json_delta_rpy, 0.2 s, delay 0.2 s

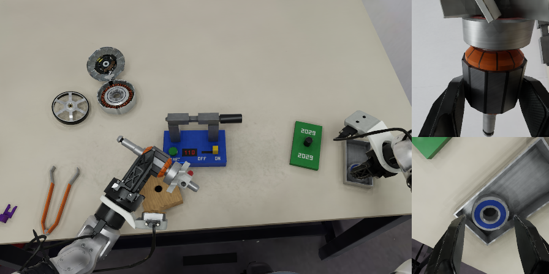R 263 -371 39, 23 9 -97, 37 -93 0, 48. L 330 60 174, 66 -72 22, 34 3 -94, 44. Camera 60 31 687, 48 -12 -87, -25 -97 0

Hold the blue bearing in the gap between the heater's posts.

{"right": {"position": {"x": 0.5, "y": -0.4, "z": 0.5}, "rotation": {"roll": 0.0, "pitch": 0.1, "yaw": -0.1}, "grip": 0.60}, "left": {"position": {"x": -0.3, "y": 0.6, "z": -4.6}, "rotation": {"roll": 10.8, "pitch": -9.5, "yaw": -1.1}, "grip": 0.00}}
